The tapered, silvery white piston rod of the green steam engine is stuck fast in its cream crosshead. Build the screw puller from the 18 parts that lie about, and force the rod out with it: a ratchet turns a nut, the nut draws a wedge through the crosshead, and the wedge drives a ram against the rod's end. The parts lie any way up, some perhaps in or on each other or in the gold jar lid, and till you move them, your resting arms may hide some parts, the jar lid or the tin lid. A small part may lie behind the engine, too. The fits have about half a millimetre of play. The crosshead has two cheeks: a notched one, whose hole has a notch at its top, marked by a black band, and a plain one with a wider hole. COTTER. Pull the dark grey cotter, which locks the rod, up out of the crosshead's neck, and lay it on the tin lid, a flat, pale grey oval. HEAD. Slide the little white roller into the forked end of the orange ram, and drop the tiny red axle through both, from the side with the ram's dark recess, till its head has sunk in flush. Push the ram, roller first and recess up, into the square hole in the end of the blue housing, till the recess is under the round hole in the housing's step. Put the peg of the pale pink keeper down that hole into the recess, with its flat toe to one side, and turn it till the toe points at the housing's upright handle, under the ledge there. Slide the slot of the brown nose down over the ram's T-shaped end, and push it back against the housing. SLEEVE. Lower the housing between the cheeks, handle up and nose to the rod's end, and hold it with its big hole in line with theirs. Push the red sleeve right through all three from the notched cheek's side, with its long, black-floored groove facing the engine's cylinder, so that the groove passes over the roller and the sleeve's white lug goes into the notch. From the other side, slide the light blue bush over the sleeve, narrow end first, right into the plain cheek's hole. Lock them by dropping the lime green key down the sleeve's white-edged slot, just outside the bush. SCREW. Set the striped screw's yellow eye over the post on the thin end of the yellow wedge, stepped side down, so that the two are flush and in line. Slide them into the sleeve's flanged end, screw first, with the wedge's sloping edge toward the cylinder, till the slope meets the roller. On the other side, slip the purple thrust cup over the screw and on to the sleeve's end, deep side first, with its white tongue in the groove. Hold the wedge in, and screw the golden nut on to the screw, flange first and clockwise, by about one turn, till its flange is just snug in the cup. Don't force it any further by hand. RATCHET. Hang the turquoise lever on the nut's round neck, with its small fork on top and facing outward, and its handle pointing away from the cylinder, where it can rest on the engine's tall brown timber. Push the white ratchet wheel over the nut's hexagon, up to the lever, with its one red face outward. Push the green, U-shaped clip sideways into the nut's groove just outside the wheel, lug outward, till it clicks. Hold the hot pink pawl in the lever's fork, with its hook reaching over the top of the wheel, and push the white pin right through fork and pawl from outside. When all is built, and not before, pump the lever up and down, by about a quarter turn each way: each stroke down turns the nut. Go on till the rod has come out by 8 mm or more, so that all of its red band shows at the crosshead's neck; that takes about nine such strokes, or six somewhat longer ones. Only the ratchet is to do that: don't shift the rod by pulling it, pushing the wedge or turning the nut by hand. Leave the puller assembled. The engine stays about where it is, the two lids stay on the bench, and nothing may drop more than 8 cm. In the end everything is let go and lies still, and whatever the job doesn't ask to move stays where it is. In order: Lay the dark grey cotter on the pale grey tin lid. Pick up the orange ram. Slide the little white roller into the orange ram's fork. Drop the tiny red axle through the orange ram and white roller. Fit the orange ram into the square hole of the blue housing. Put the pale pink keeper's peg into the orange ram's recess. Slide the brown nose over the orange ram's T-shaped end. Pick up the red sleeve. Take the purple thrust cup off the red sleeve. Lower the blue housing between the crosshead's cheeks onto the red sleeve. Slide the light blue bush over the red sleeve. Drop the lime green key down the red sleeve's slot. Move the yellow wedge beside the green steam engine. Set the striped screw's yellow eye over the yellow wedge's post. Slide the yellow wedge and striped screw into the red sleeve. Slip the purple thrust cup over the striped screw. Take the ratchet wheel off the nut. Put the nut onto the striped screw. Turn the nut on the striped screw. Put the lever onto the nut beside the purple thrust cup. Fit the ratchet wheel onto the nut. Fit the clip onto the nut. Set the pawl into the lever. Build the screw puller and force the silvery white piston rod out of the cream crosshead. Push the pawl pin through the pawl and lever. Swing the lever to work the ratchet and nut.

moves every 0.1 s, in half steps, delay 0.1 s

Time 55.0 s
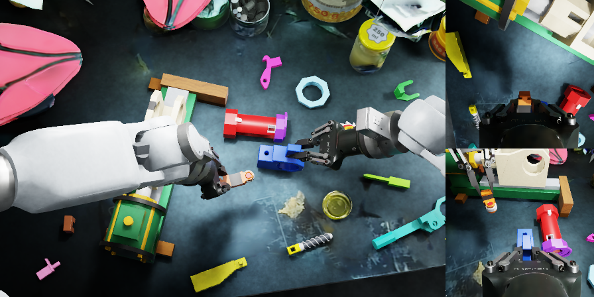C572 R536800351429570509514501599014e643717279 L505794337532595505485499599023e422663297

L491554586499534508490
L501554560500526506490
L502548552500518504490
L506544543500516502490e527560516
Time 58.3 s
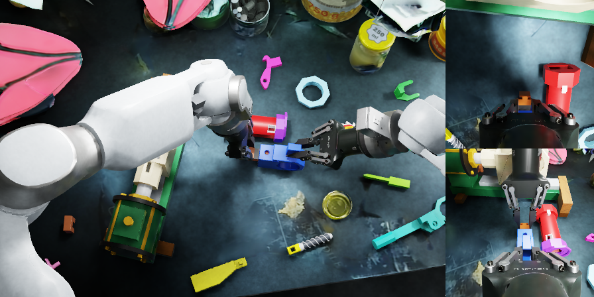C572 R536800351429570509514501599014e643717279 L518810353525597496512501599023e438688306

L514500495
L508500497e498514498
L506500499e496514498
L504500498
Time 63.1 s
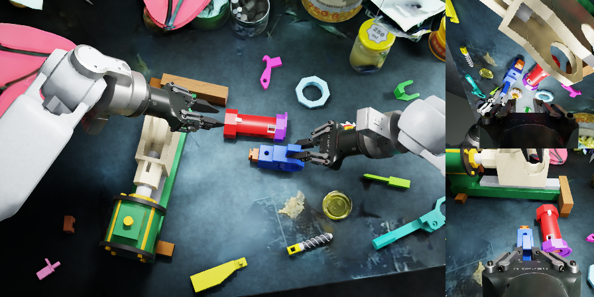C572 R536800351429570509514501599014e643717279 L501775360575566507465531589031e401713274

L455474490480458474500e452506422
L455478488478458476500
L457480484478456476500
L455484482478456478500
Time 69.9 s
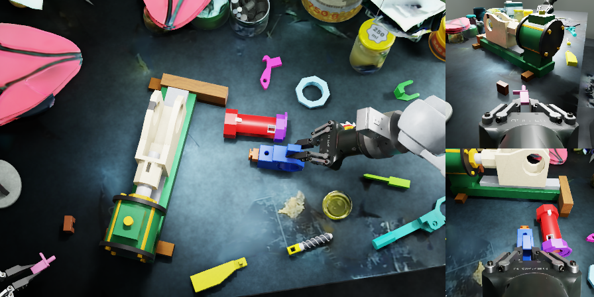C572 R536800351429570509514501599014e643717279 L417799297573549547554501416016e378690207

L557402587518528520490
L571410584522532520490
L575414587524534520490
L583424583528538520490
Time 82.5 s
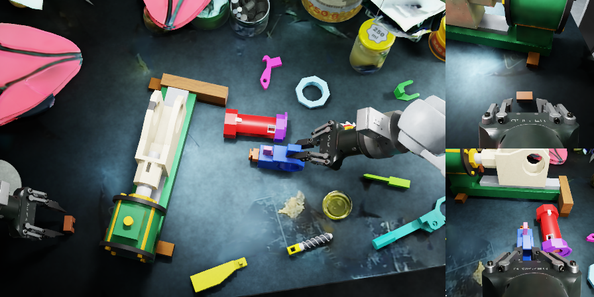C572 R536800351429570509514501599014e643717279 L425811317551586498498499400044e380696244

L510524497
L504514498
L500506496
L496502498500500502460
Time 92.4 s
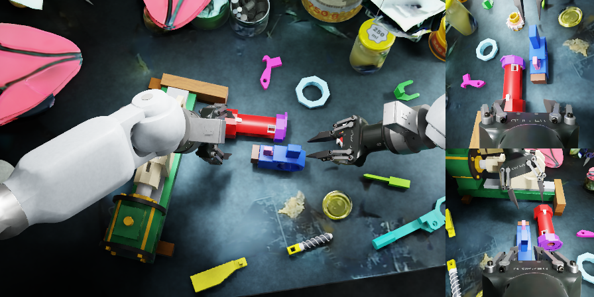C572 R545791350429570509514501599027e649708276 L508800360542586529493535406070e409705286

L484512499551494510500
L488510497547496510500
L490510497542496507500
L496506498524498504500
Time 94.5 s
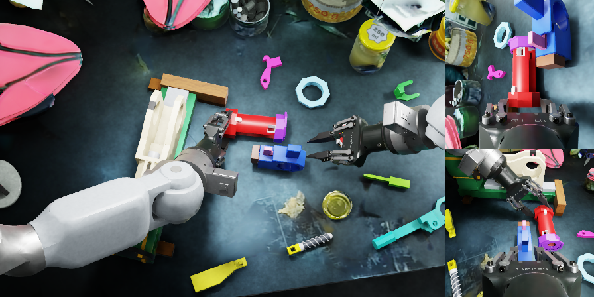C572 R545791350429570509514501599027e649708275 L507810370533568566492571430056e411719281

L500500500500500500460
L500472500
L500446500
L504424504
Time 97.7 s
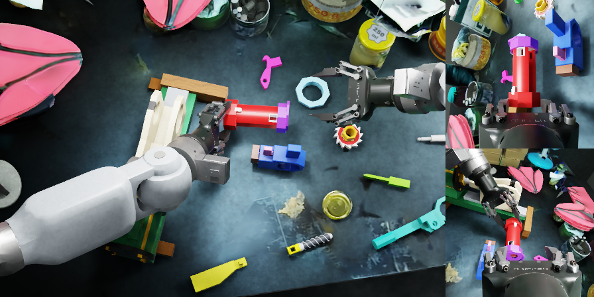C572 R544765370428565526508470595068e649704277 L507797370539568562499568427056e405713279

R494444554556490501500
R497478532552490498500
R498494522552490498500
R498520506552490498500
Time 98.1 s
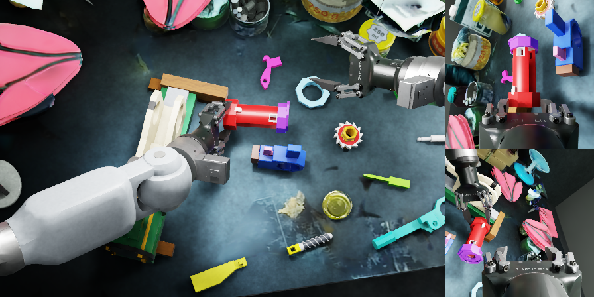C572 R543754382426550545501433574068e651702275 L507797370539568562499568427056e405713279

R499538494552490498500
R498566474548490498500
R501584464548490498500
R500606450542492500500
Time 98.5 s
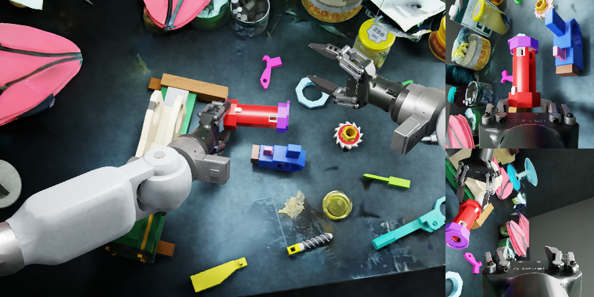C572 R542760381423529556496409541068e651704272 L507797370539568562499568427056e405713279

R503614444536494501500
R504604448524496500500
R506590456516498499500
R505568466514498499500
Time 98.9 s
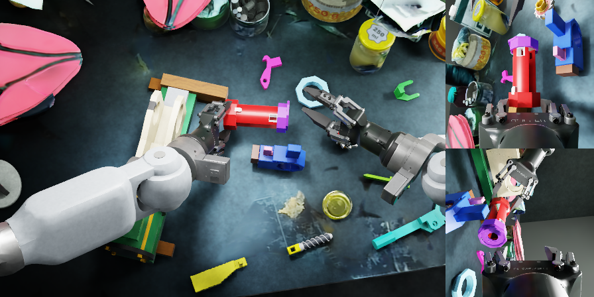C572 R542778371420514558494402516068e648714269 L507797370539568562499568427056e405713279

R503564468510498499500
R504558472510500499500
R502556470508500499500
R502538480
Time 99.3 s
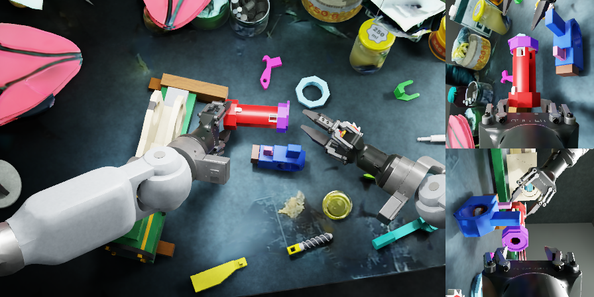C572 R542790364419509558494400507068e645722267 L507797370539568562499568427056e405713279

R502516494e495514492
hold
hold
hold
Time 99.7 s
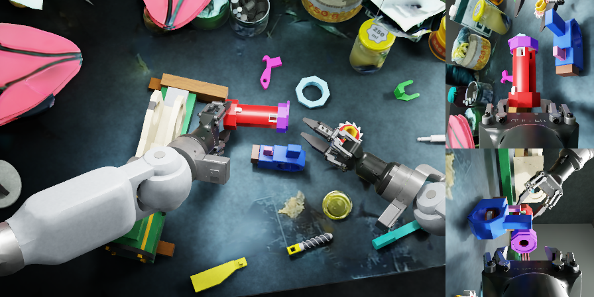C572 R543792363419509558494400507068e644724266 L507797370539568562499568427056e405713279

hold
R483504511
R470506520
R466502523
R479502514
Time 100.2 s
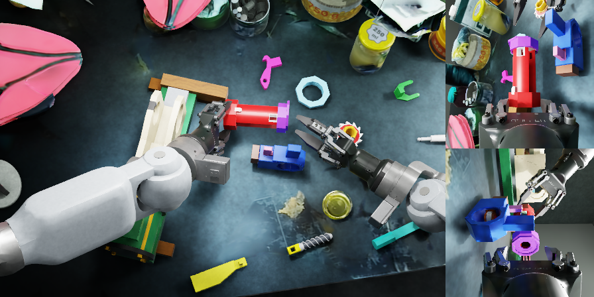C572 R538793366419509558494400507068e642727267 L507797370539568562499568427056e405713279

R483500511
R485502511
R485500511
R487502509
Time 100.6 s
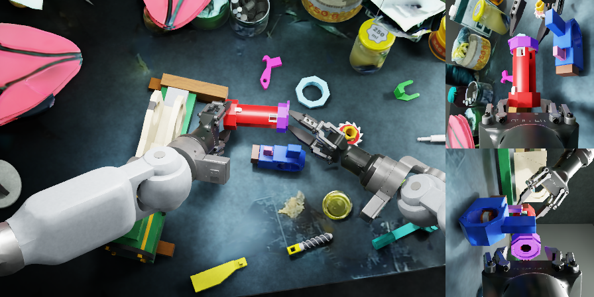C572 R535794368419509558494400507068e640730268 L507797370539568562499568427056e405713279

R487502509
R487500509
R487500509
R492500505
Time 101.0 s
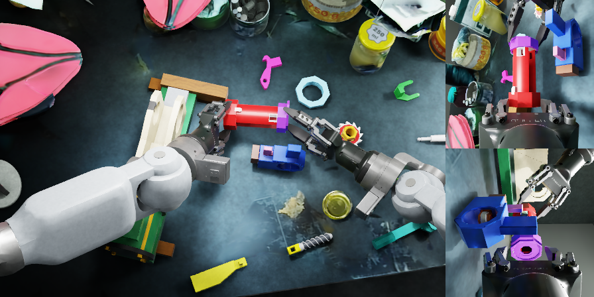C572 R533794370419509558494400507068e639731269 L507797370539568562499568427056e405713279

R496500502
hold
R498500500502500500460
R498500500502500500460
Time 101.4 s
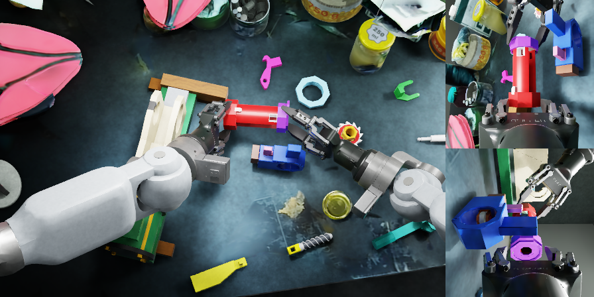C572 R533794370419509558494400506058e638732270 L507797370539568562499568427056e405713279

R500500502500500500460
R500500500500500500460
R500500500500500500460
R500500500500500500460
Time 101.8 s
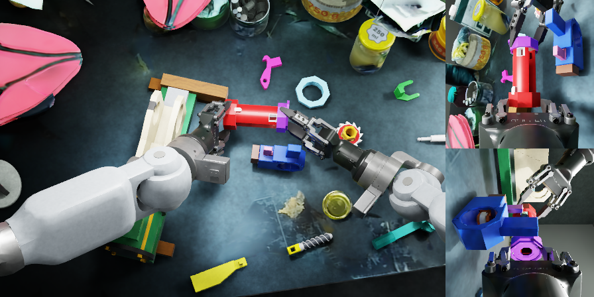C572 R532794370419509558494400506055e638732270 L507797370539568562499568427056e405713279

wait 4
R506500500
R512500499
R518500498
R520500498
R518500498
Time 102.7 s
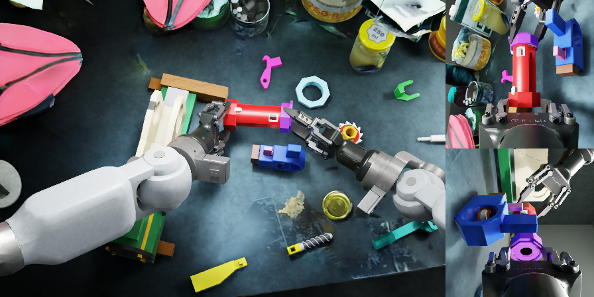C572 R534794370419509558494400506055e639731269 L507797370539568562499568427056e405713279

R518500500
R518498500
R518498501
R516498501
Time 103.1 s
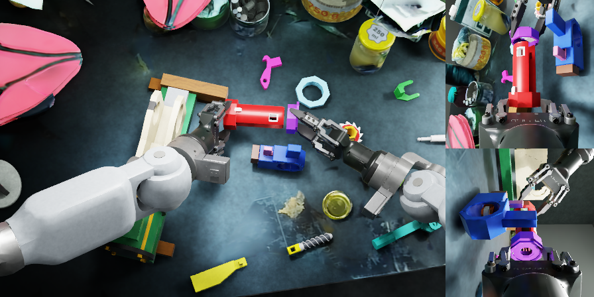C572 R537794369419509558493400506055e640729269 L507797370539568562499568427056e405713279

R510498501
R506500500
hold
hold
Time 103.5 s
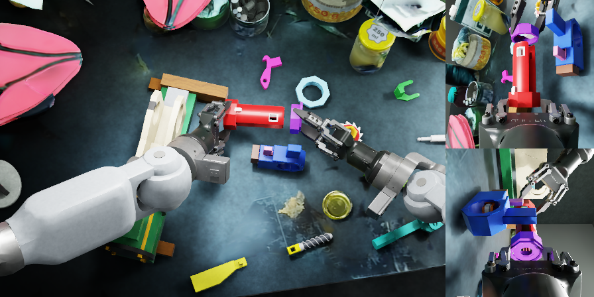C572 R539794369419509558493400506055e642726269 L507797370539568562499568427056e405713279

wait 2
R497458486506492478490
R493416469511484459490
R483404460516478453490
R474426452516478453490
R476454448514478453490
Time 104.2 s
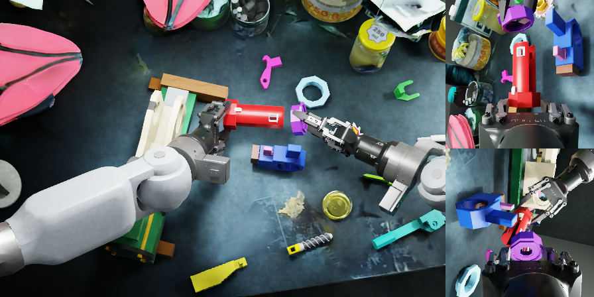C572 R538783363419529551465406498055e649711269 L507797370539568562499568427056e405713279

R476466450514478451490
R476480450516478451490
R474486448516478453490
R476504448514478453490
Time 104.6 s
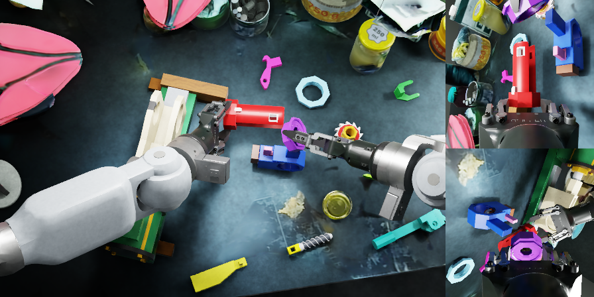C572 R535780353428554543434427482055e653700269 L507797370539568562499568427056e405713279

R476512448514478453490
R474526446514478453490
R474534446514478453490
R472550448512480455490
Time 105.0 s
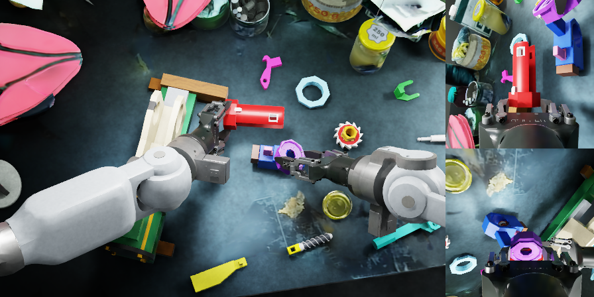C572 R534786344446574540416458465055e650705272 L507797370539568562499568427056e405713279

R472562450512480455490
R476570456509482461490
R477572464509484467490
R488568477506488474490
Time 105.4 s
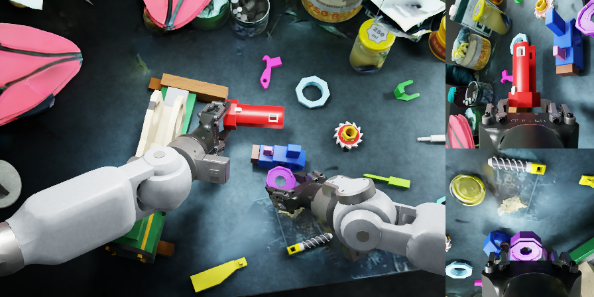C572 R530799335466585541413489452055e642721278 L507797370539568562499568427056e405713279

R490560481503490482490e466534525
R499534494503496490490e482512519
R498510498
hold
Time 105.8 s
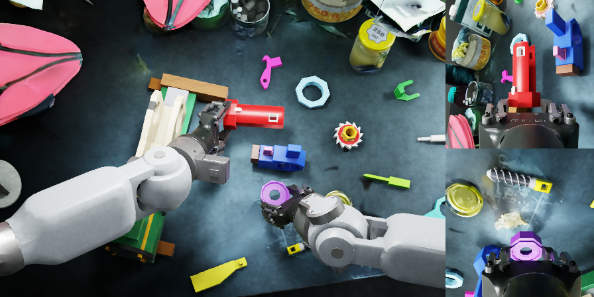C572 R529809332474587542415500447055e636728281 L507797370539568562499568427056e405713279

hold
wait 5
R498516500 L486448501
R498532500 L472398500
R500538496 L459364507
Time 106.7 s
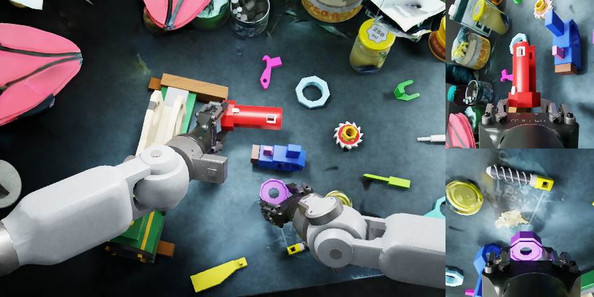C572 R529810333473586543415500447055e635728281 L505792370538569562498567426056e403710278

R502532496 L458368499
R502522496e497494512 L436386495
R502518496e499492514 L422394498
R502510500 L402416496
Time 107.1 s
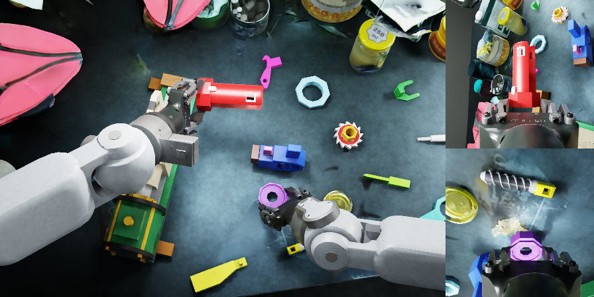C572 R528815332473586543415500447055e634729282 L493768370538568562498568426056e392697271

R504504500 L392430497
R502502500500500500514 L378456496
R500502500498500500514 L374472498
R507486493498500500512 L368492497
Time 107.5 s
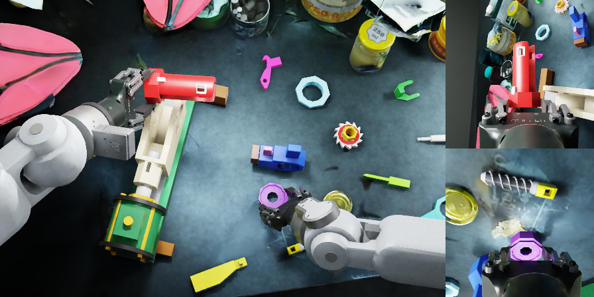C572 R529816332474587542415500447063e635728283 L467756368540568562498568427056e382688253

R511470485 L364504499
R516448477 L364522499
R517438469e528458500 L363530501
R516444497500520500472e505484506 L366546497
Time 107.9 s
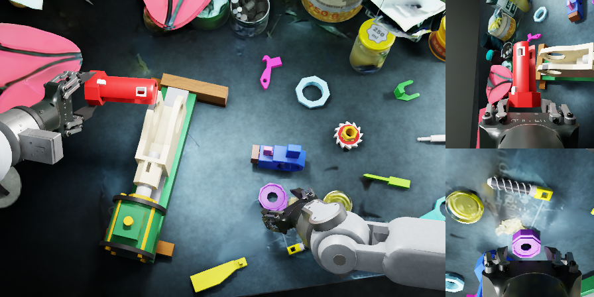C572 R531809329474587542415500447067e637726282 L445758367540567562498568427056e378686240

R514454527502540500472 L368552497
R506456547502546502480 L418534499
R506454551500546502495 L466512503
R507452557502548502500 L502498504
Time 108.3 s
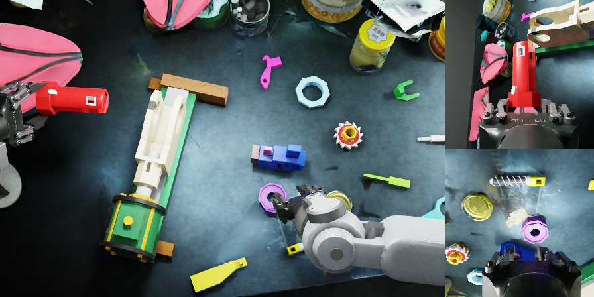C572 R536798335489587548403501477040e632727288 L425766366538568562499568427056e377686234

R507454557502550502500 L502498502
R506462549502546502500
R510462553504540498500
R515474539504522494500e463372609
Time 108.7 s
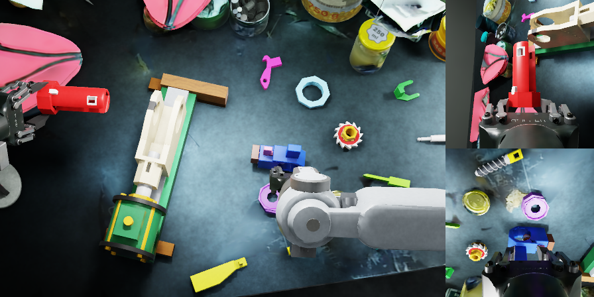C572 R536792342502588548400498507040e625722302 L425765367539568562498568427056e377686234

R510482527506504495500e485442541
hold
hold
hold
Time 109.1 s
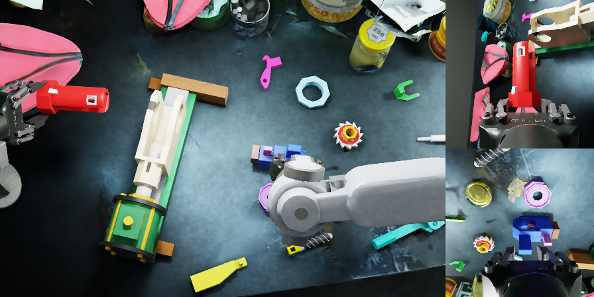C572 R538789346507586550401500513040e621708314 L425765367539568562498568427056e377686234

hold
R501524512
R504548526
R510550525
R510540519e491488511
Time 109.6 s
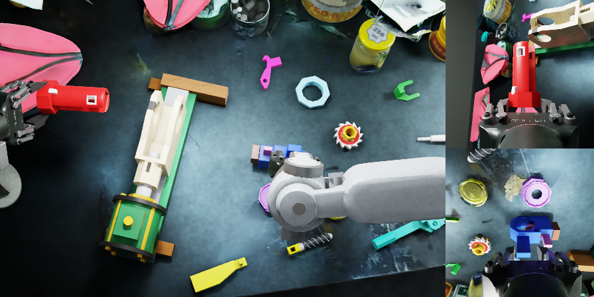C572 R538796350506586550401499513040e620709314 L425765367539568562499568427056e377686234

R505530514e489482515
R507522517
R503512508
R502506502
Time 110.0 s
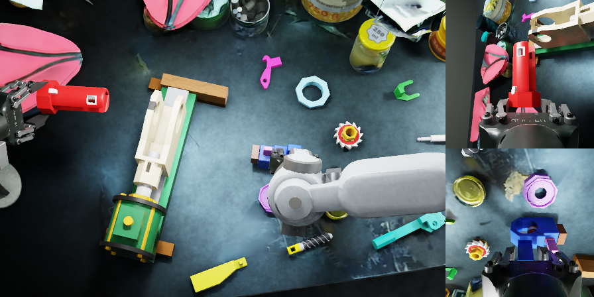C572 R539800352506586550401500513040e619708315 L425765367539568562499568427056e377686234

R500502500500500500461
R502502500500500500461
R502502498500500500473
R502502498500500500476
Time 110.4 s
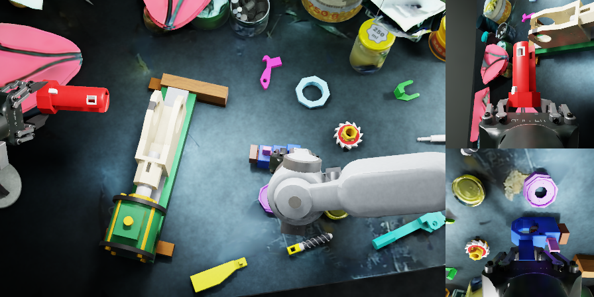C572 R539800353506586550401500513026e619708315 L425765367539568562499568427056e377686234

R502502500500500500475
R502502500500500500475
R502474500
R502448500
R496424506e503448516
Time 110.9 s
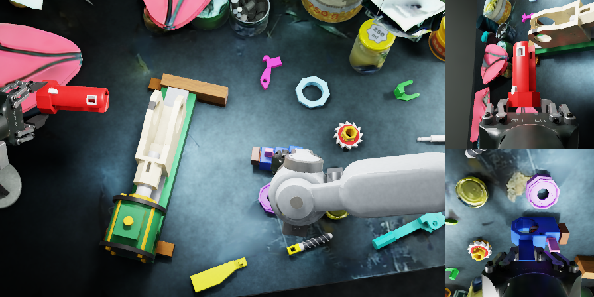C572 R540798352507587549401501513026e620706315 L425765367539568562499568427056e377686234

R491418509e500440518
R495448510
R498478506
R500494502
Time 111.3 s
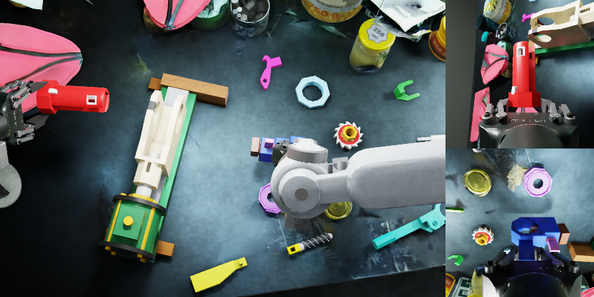C572 R539788352506587550401500513026e620699317 L425765367539568562499568427056e377686234

R498494504
R498494504
R498494504
R498496502
R498496502
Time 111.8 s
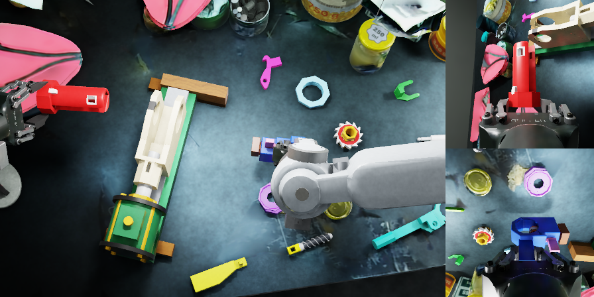C572 R539787352506586550401500513026e620698317 L425765367539568562499568427056e377686234

hold
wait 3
R471468508498478500490
R445434515498456500490
R425418530504450502490
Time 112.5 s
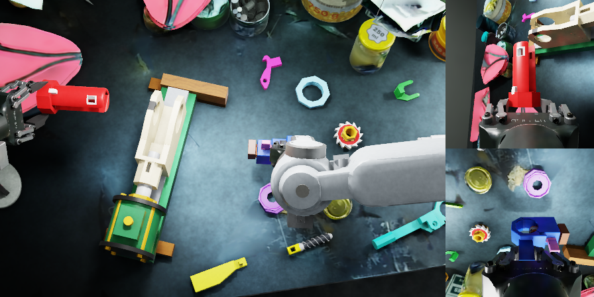C572 R535783353501587549400501501026e620696318 L425765367539568562499568427056e377686234

R421428528502450502490e491440515
R416440525500450500490e482442519
R419442533502450500490
R417452531502450500490
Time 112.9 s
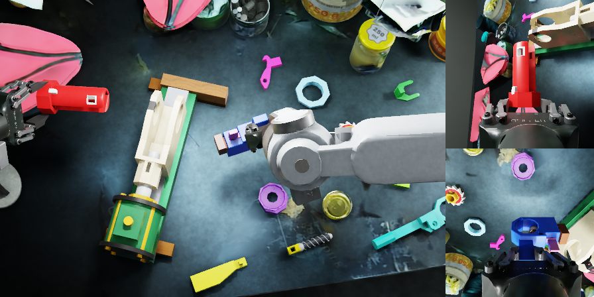C572 R516769357480587544409500459026e618685321 L425765367539568562499568427056e377686234

R417452533502452500490
R413456533502452500490
R415460535500452500490
R417468535500452500490
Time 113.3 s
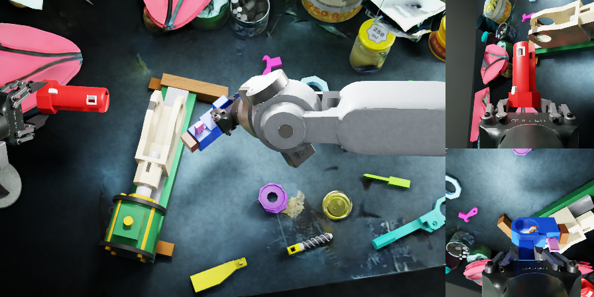C572 R500761361467587536427500432026e613680324 L425765367539568562499568427056e377686234

R419472535500452502490e450460524
R421484532500452502490e438432523
R431492536502452498490
R449508532502460496490
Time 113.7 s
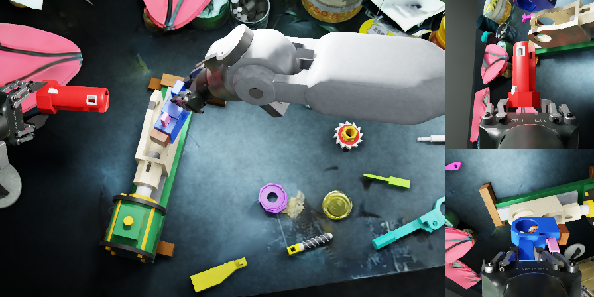C572 R480756365454587518463499407026e601671329 L425765367539568562499568427056e377686234

R460518527500468498490e437458513
R479514516498482500490e459464507
R501504516
R505502510
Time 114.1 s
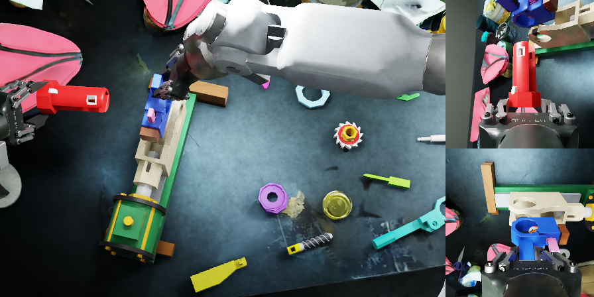C572 R474758368452587510477499403026e592665331 L425765367539568562499568427056e377686234

R504502502
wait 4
R502506500
R502512500502502502490
R502518498e492478497
